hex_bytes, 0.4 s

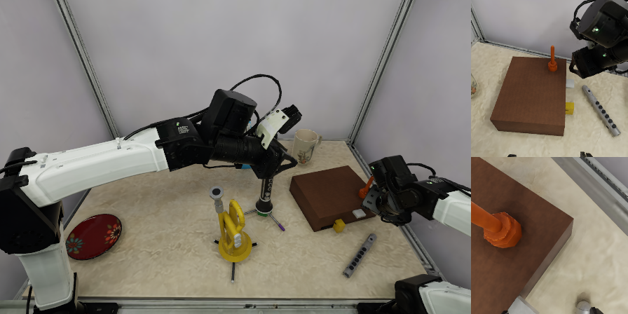R 420 537 417, 30 80 53, 79 10 -61, 49. L 116 327 393, 85 42 32, 35 0 -94, 35. Camera 659, 0 64 77, 100 0 0

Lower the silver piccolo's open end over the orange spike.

6228B28576C12489527938008008008008008009EC
